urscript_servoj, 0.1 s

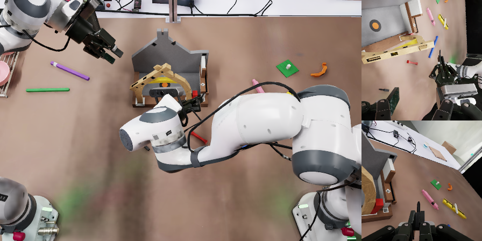R joints 74 31 0 -98 -52 86 97, 358 -79 225, 63 -64 -44, -35 -74 57, 9. L joints -13 0 -3 -118 -53 104 25, 452 200 351, -27 -74 -62, -21 -58 78, 60. Camera -188 0 1147, 45 -2 -89, -1 -100 1
servoj([1.2916, 0.5365, -0.0087, -1.7104, -0.9054, 1.5063, 1.6949]) # right
rq_move(228) # right
servoj([-0.2303, 0.0001, -0.0541, -2.0608, -0.9304, 1.8168, 0.4400]) # left
rq_move(81) # left

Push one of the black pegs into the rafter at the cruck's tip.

servoj([1.3172, 0.5815, -0.0027, -1.6479, -0.9990, 1.5101, 1.5640]) # right
rq_move(255) # right
